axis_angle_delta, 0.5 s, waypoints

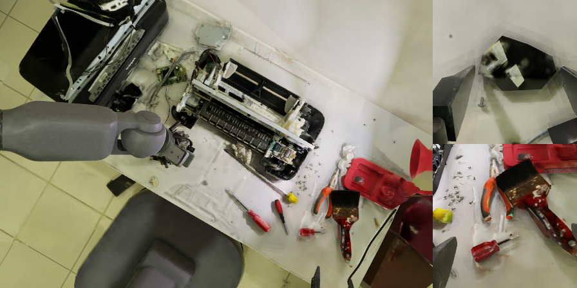R 295 -339 164, 78 20 -60, 24 -97 0, 88. L 313 192 17, 1 -20 -98, -100 -3 0, 64. Camera 360 93 928, 4 3 -100, 58 -81 1

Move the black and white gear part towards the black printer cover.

left position: 0.0 -0.1 -0.8; gripper: 6.5
